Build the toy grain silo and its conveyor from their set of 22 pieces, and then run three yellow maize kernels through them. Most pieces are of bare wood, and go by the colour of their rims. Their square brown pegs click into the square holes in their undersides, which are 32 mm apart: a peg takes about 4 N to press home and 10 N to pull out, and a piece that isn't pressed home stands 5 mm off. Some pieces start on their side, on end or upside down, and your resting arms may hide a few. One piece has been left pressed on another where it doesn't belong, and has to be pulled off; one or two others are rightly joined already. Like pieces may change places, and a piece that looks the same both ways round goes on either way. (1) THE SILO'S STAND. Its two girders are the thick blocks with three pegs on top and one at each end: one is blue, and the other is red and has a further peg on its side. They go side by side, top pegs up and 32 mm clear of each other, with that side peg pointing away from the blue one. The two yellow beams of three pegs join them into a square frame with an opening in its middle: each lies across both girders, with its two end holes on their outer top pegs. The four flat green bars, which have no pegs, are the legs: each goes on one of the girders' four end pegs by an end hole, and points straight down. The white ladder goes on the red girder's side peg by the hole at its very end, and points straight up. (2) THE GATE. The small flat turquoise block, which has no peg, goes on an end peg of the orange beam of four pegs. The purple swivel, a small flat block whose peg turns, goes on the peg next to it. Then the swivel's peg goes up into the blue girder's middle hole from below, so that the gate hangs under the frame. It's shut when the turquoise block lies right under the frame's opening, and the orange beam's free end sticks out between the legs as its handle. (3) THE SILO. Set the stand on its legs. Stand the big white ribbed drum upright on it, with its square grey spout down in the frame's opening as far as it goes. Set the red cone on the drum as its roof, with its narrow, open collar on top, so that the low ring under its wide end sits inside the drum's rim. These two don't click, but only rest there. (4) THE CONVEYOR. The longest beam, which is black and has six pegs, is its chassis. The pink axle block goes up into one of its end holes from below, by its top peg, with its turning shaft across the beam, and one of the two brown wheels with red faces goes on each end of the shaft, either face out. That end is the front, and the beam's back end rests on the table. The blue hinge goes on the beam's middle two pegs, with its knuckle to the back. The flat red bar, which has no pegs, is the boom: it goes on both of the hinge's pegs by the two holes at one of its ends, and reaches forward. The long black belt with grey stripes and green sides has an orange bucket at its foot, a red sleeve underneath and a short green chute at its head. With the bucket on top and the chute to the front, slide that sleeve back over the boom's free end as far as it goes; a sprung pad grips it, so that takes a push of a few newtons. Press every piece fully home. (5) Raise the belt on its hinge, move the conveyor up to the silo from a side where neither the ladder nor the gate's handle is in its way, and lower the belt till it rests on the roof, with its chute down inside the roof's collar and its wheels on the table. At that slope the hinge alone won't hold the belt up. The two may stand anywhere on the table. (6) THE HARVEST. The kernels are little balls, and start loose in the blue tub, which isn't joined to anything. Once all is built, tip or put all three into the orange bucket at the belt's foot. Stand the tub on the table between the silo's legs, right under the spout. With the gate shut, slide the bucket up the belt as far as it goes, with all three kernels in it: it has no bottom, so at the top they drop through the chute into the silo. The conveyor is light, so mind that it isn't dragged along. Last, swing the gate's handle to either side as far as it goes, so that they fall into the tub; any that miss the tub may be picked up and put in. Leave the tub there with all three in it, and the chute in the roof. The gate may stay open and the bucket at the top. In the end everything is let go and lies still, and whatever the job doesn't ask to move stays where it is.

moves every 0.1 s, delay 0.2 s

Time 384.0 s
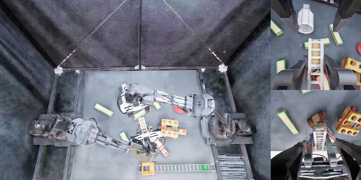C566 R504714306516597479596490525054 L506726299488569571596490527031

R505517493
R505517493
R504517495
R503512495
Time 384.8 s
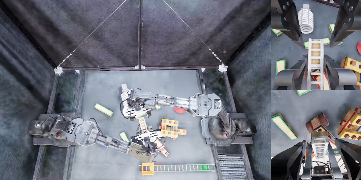C566 R506724304516597480597489522054 L506726299488569571596489527031

R503509496
R501505497
R499502498
R499501498
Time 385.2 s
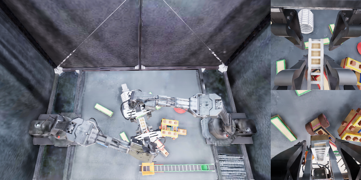C566 R507726303516597480597489522054 L506726299488569571596489527031

R499502498
R499502498
R499502498
R499503498
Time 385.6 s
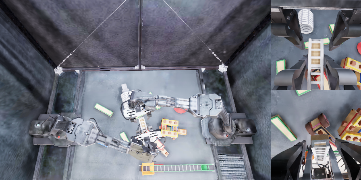C566 R507726303516597480597489522054 L506726299488569571596489527031

R499503499
R500503500
R500503500
hold
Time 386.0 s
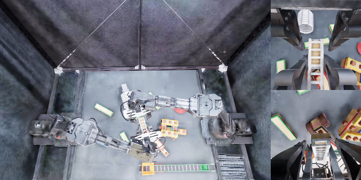C566 R506726302516597480597489524054 L506726299488569571596489527031

hold
hold
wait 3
R500501500500500500460
R500500500500500500460
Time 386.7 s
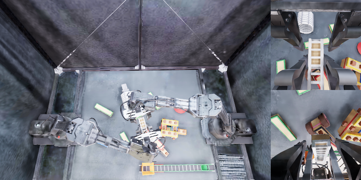C566 R506726302516597480596489524054 L506726299488569571596490527031

R500500500500500500460
R500500500500500500470
R500501500500500500470
R500500500500500500470
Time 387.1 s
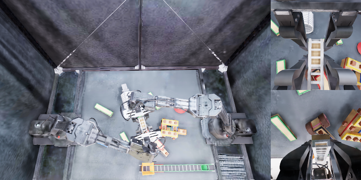C566 R506726302516597480596489524030 L506726299488569571596490527031

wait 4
L500500500500500501526
L500500500500500501526
L500500499499500500522
hold
L502500499
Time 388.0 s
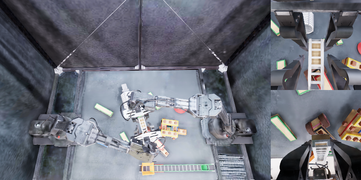C566 R506726302516597480596489524030 L506726299488569571596490527053

L503498499
L504489490
L504480479
L504477472
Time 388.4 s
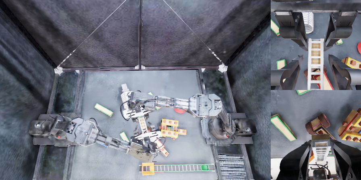C566 R506726302516597480596489524030 L506725298488570571596490527056

L504479467
R505498514500504500490 L505491478497498497500
R509496528500507500490 L507502491494495494500
R512494537500510500490 L508509500492493493500
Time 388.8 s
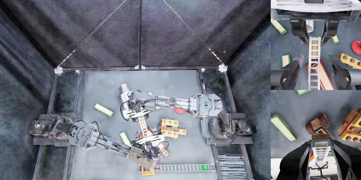C566 R506727303516597480596489524030 L507716291488571570595489528056

R514489545500512501490 L510511505492491493500
R514487544500511502490 L511510506491491492500
R513487540500511502490 L511510504491491492500
R514488540500511501490 L512510504490491491500
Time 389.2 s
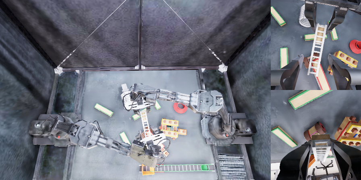C566 R509726314515596478598488514030 L509716291489577562592483536056

R515488540500511501490 L512509503490491491500
R514487539500511501490 L511508503491492491500
R514487540500511501490 L511507503491492491500
R513485541501511502490 L511505503490491490500
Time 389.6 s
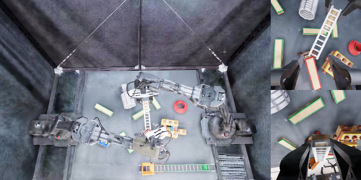C566 R513725327513596477599488502030 L512719293491585553585479548056

R513487539501511501490 L510503504490491491500
R513488541501511501490 L510501504490491491500
R513490541500512501490 L509502504490491490500
R513492540500512500490 L509502503490491490500
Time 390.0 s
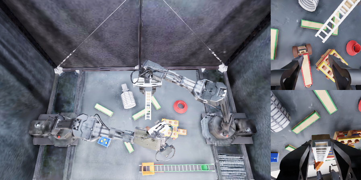C566 R516721340509597476599489491030 L516721295496590542577476559056

R509496527500508500490 L511502504488490489500
R505497513500504500490 L513504505487489488500
R501498504 L514505507486487487500
R500498501 L514504507486487486500
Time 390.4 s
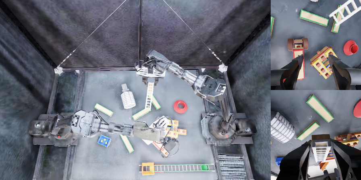C566 R519719351506597476598489481030 L519723296503595531567475570056

L514504507485487486500
L515504506485487486500
L515504505485487487500
L515504505485487487500
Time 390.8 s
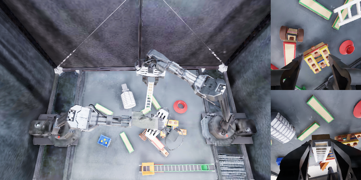C566 R519719352506597476598489481030 L524725300515597517551478583056

L515504504485487486500
L516503505485486486500
L516503505485486486500
L515502504486487487500
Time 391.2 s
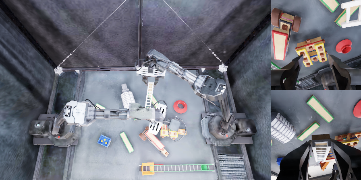C566 R519719352506597476597489480030 L528727302527596506537484592056

L510501502490491490500
L508503501493494493500
L508504499494496495500
L508505499495496496500
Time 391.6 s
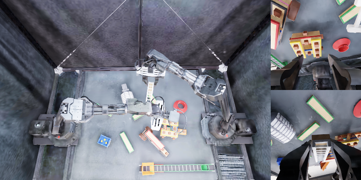C566 R519719352506597476597489480030 L533728305540591497522494597056

L507506500495495496500
L507509500495495497500
L507509499495496497500
L505508500496497498500
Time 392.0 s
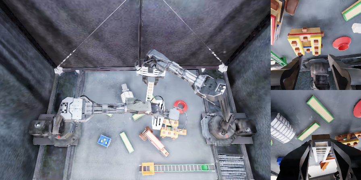C566 R519719352506597476597489480030 L535729305546588494517498598056

L502509500498498500500
L501508499
L501508498
L501510498
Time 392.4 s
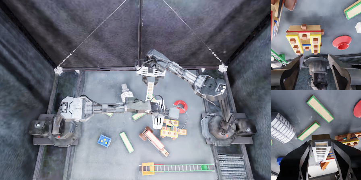C566 R519719352506597476597489480030 L537729305549587493515500599056

L501508498
L501508498
L501505498
L500503498
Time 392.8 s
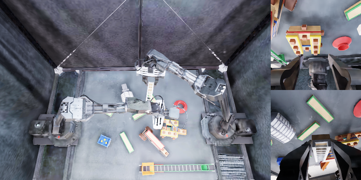C566 R519719352506597476597489480030 L537730305549587493514500599056

L500502498
hold
hold
hold
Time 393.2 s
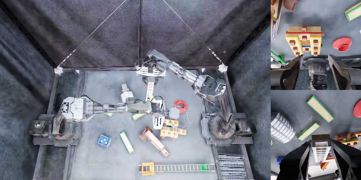C566 R519719352506597476597489480030 L537731305548587493514501599056

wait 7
L509511500500500499500
L516522499
L515517499
L515513497
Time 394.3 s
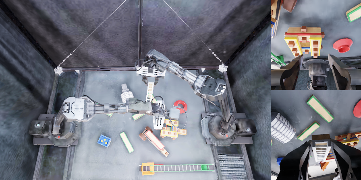C566 R519719352506597476597489480030 L538734306548587493514501599056

L515511497
L515513496
L512508496
L511505497
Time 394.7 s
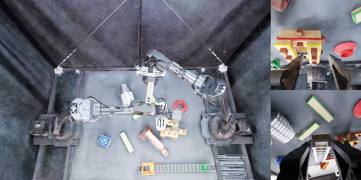C566 R519719352506597476597489480030 L542742306547588493513501599056

L510502497
L509501497
L509501496
L509500497
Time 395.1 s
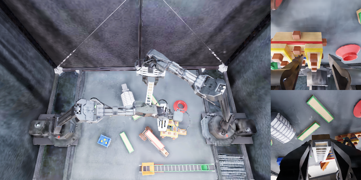C566 R519719352506597476597489480030 L544746305547588493513501599056

L508500497
L505497498
L502497497
L501495498
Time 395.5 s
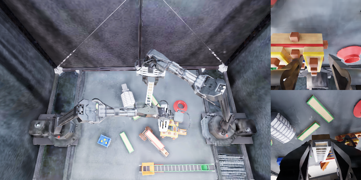C566 R519719352506597476597489480030 L546748305547588493513501599056

L500496497
L501495497
L501495497
L501494497
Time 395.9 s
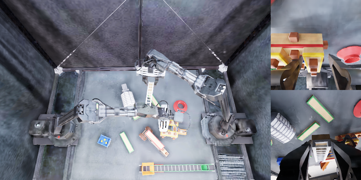C566 R519719352506597476597489480030 L546749305548587493513501599056

L500494497
L501495498
L500495499
L501495501
L500496500
L500496501
